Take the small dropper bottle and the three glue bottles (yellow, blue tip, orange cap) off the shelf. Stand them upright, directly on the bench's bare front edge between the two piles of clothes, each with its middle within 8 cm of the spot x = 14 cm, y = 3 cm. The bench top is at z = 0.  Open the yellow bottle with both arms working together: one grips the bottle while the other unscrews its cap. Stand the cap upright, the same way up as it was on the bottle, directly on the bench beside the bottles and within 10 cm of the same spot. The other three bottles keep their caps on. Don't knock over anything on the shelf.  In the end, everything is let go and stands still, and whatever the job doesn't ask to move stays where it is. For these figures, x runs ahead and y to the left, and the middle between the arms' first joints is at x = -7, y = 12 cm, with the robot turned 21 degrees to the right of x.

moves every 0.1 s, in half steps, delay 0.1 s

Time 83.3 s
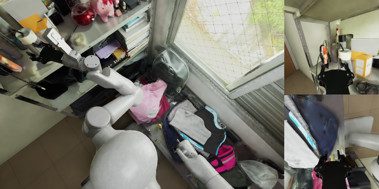C572 R563756238501600500416500445036e592644181 L386619339403490523523507597039e487694317

L429526484503488481500
L431524482502488483500e498440533
L459516489502494489500e514450515
L465516491501494490500
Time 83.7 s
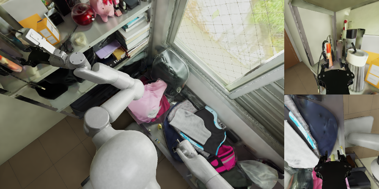C572 R563756238501600500416500445036e592644181 L373623336401501516516503599039e487684323

L460516494501494490500
L457516492501494490500
L476510495501496493500e506466508
L480508496500496494500e510466504
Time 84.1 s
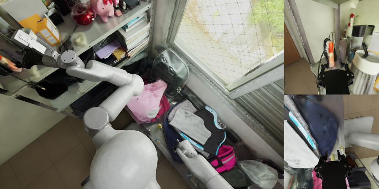C572 R563756238501600500416500445036e592644181 L366626334401507512512502599039e486678326

L482512500500498494500
L480510499500498494500
L483508496
L484506497501498496500
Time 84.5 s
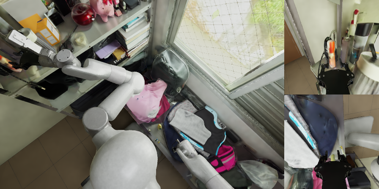C572 R563756238501600500416500445036e592644181 L362628334401510511511501599039e486673328

L487506497e502482504
L487506500e503482503
L487508500500498497500
L492506501
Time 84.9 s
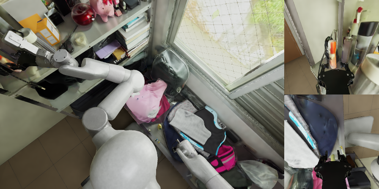C572 R563756238501600500416500445036e592644181 L359628333401511509510501600039e486671329

L496502499
hold
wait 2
L489506498501498496500
L474510496501498493500
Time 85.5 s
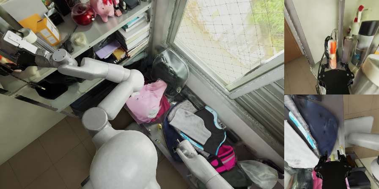C572 R563756238501600500416500445036e592644181 L358629333401512509509501600039e485670329

L464514495501496493500
L460514494500496494500
L463512497
L467510498500498497500
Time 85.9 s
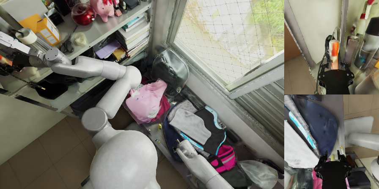C572 R563756238501600500416500445036e592644181 L350632332402516506506501600039e480667332

L480506501
L485502503
L483500504
L489500501500502500460
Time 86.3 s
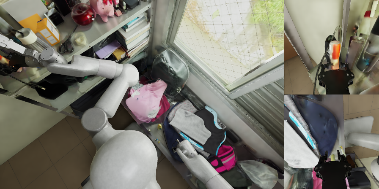C572 R563756238501600500416500445036e592644181 L347632332402517506506501600039e477665334

L496500502500502500460
L498500499502500501466
L500500497502500501466
L500500497500500500466
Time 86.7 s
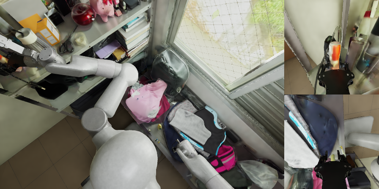C572 R563756238501600500416500445036e592644181 L346632333402517507507500600034e476665334

L514488496
L527478497
L520480501
L509490502
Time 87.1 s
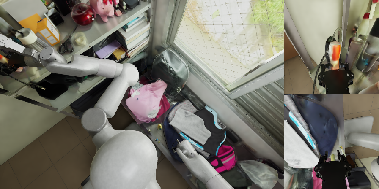C572 R563756238501600500416500445036e592644181 L349630332402517507507501600034e478664334

hold
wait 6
L520484496502502501490
L541468493503504503490
L558456492505506504490
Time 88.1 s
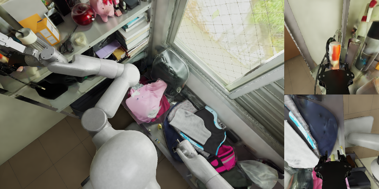C572 R563756238501600500416500445036e592644181 L353626331402516508508500600034e481664332

L566454488505506507490
L567458489506506508490
L566462491506504508490
L562466493505504507490e547500467
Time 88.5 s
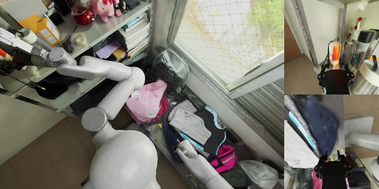C572 R563756238501600500416500445036e592644181 L366618328401512511511496599034e489664328

L563468494505504510490e547506464
L565470495506506508490
L568470495505506510490
L569470496506506511490
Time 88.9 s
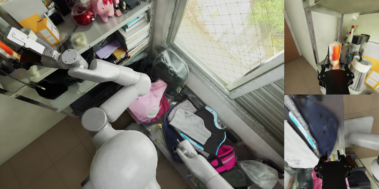C572 R563756238501600500416500445036e592644181 L377613327401506514513494599034e496666322

L571472501507506514490
L570474502505506512490e506552481
L571478503504508514490e500556482
L571476503506508518490
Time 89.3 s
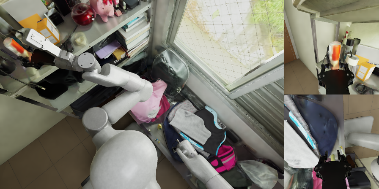C572 R563756238501600500416500445036e592644181 L393607326402497518518490598034e500676316

L570480505507506517490
L571484506504508517490
L574486509504510520490
L573488510506510518490
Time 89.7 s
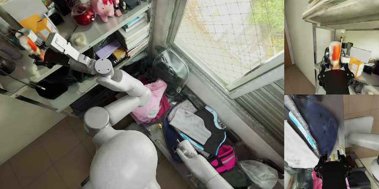C572 R563756238501600500416500445036e592644181 L407603327404484523525488596034e499687311

L575490512504512520490
L576492513503514521490
L575494514503512521490
L575496514503514521490
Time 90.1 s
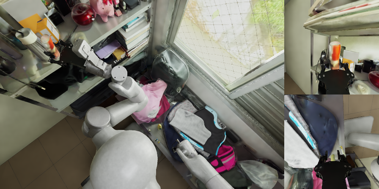C572 R563756238501600500416500445036e592644181 L422602329409471530535489593034e495698306

L575498514502516523490
L572502515502516523490
L573506516502516523490
L573506516502516523490
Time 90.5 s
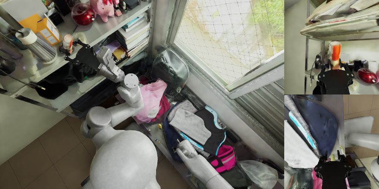C572 R563756238501600500416500445036e592644181 L435602331417459538545493589034e490707301

L569506515502516523490e472542465
L568508516500518521490e470540464
L571514519499520520490
L568514516501518520490
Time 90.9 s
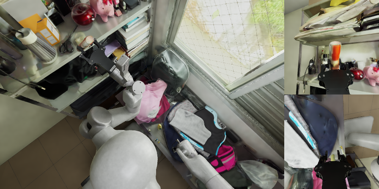C572 R563756238501600500416500445036e592644181 L449603335430447547556499583034e484715295

L567516518500518521490
L568518519499518523490
L562518517499518520490
L562522517500518518490
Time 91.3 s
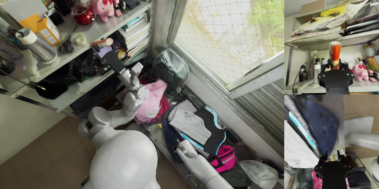C572 R563756238501600500416500445036e592644181 L463606338445438556567508574034e476721290

L565524517500520518490
L563524515497518519490e451518495
L562526514498520517490e450516499
L563530515500522518490
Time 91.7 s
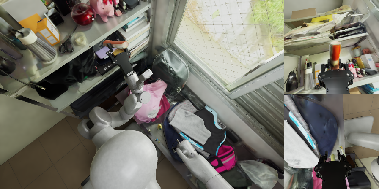C572 R563756238501600500416500445036e592644181 L477611342463432564576517562034e467725286

L558530516498520517490
L556532514497518516490
L560536513497522516490
L556536512497520516490e451506502
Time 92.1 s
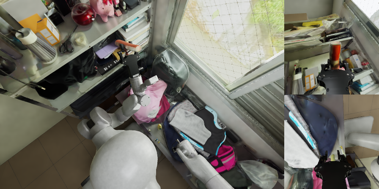C572 R563756238501600500416500445036e592644181 L488616344479430569582526551034e460728284

L555540510495520515490e449504506
L557542507495522515490
L553542506497522513490
L550544506495522512490
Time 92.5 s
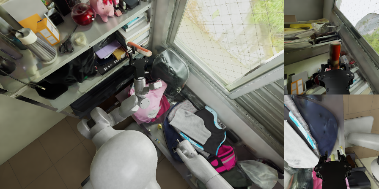C572 R563756238501600500416500445036e592644181 L501625346499431573587536534034e450729282

L551550505494522513490
L547548504494520513490e457500497
L547552501492522512490e456498496
L548554497492524512490
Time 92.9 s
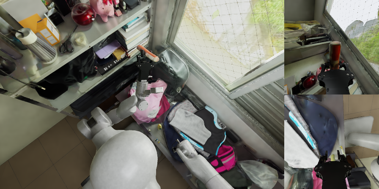C572 R563756238501600500416500445036e592644181 L509633347514435575588542520034e444729280

L545554497491522511490
L542556494491522511490
L543560490489524509490
L540558490489522509490
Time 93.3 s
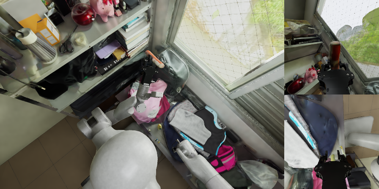C572 R563756238501600500416500445036e592644181 L519645345533442574587549500034e436728277

L539558486489522509490
L538562483489524509490
L536560483489522509490
L533560481488522508490
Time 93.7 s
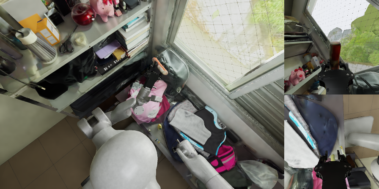C572 R563756238501600500416500445036e592644181 L527656341548449572583552482034e429727274

L535562475488524508490
L532562475488522508490
L531562474488520508490
L530564468488522508490
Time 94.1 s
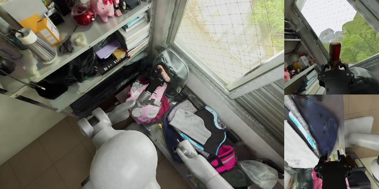C572 R563756238501600500416500445036e592644181 L534667336561457567577553464034e423725272

L529564467488522508490
L524562466486522507490e474490481
L524562463486522507490e476490482
L523564464485520508490
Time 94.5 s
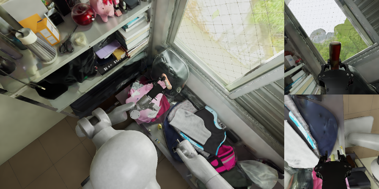C572 R563756238501600500416500445036e592644181 L539677330571465561569552449034e418724269

L523562459485520508490
L521560455486520507490
L518560455486520507490
L516560453486520507490
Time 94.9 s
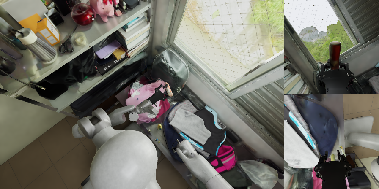C572 R563756238501600500416500445036e592644181 L543689321581474553559548435034e414722267

L515558452486520507490
L515558452486518507490
L512558450488518508490
L510558448486520507490
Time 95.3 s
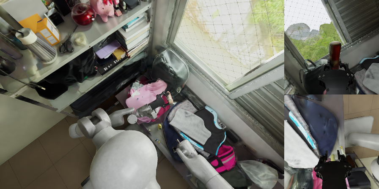C572 R563756238501600500416500445036e592644181 L547701310589482542546543422034e410720267

L509558450486520507490
L508558448488518508490
L507556446488518508490e489492491
L506556447486518507490e492494491
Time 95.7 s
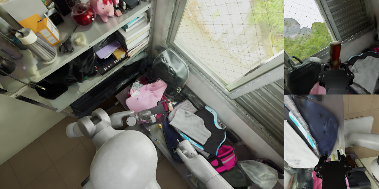C572 R563756238501600500416500445036e592644181 L549711299594490531533537413034e408718266

L503556447486516507490
L502556446486516507490
L500556445488518505490
L499556446489518506490
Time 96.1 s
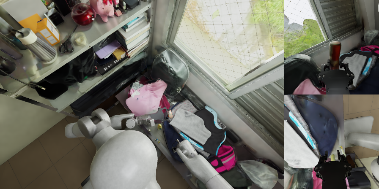C572 R563756238501600500416500445036e592644181 L549720290597494522523530407034e407717265

L496558446488518508490
L495556448488516508490
L492558448488516508490
L490558447488518508490
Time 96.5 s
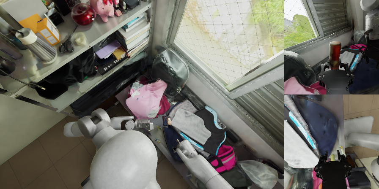C572 R563756238501600500416500445036e592644181 L549731279599500510510522403034e406716266

L489560448489518506490
L485560453489516506490
L483562456491516508490
L481562457491516508490
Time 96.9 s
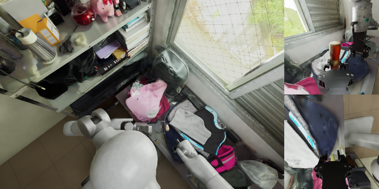C572 R563756238501600500416500445036e592644181 L547742269600505498498514401034e405716268

L476564463492516509490
L472566471492516509490
L470564477492514509490e499498504
L466564484495512509490e497498503
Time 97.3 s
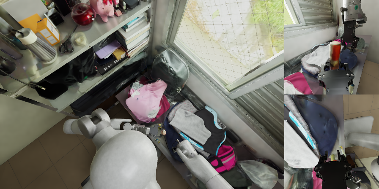C572 R563756238501600500416500445036e592644181 L542756260598510485484507402034e405716270

L464566493495512509490
L462566499495510509490
L468556504498508509490
L473544503499506507490
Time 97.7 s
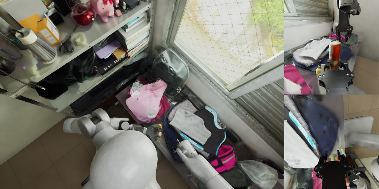C572 R563756238501600500416500445036e592644181 L535767259596515477477502403034e405716272

L479534506499506504490
L482530506
L486524507500502503490
L488520505499502504490
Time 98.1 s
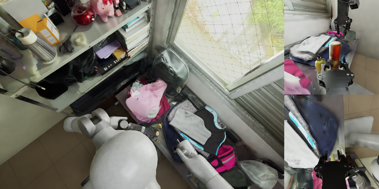C572 R563756238501600500416500445036e592644181 L532773259595517475475501403034e405716273

L489516504
L493516502
L496516502
L499514502
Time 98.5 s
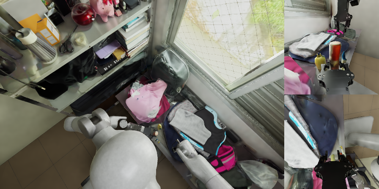C572 R563756238501600500416500445036e592644181 L530776260595518474474500403034e406716274

L499514502
L497510500
L497508500
L497508500
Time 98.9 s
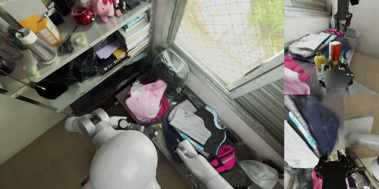C572 R563756238501600500416500445036e592644181 L530777260595517474474500403034e406717274

L497508500
L497508500
L497508500
L496508502
L496508502
L496508502
L496508502500502503515
L496508502500502503515
L496508502500502503513
L500500500
